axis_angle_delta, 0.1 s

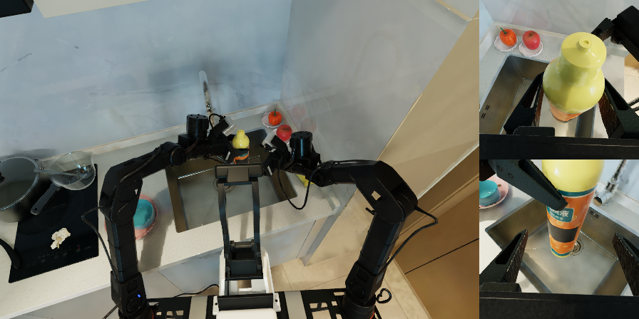R 385 -58 251, 52 77 -36, 83 -55 1, 93. L 413 -12 283, 40 -81 -43, -90 -44 0, 52. Camera -134 -3 983, 57 0 -82, -5 -100 -3

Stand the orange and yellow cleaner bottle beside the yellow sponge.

right position: 0.9 1.7 -1.1; rotation: -0.29 0.83 0.48 0.5
left position: 0.0 -0.1 1.2; rotation: -0.81 -0.59 0.00 2.0; gripper: 1.3
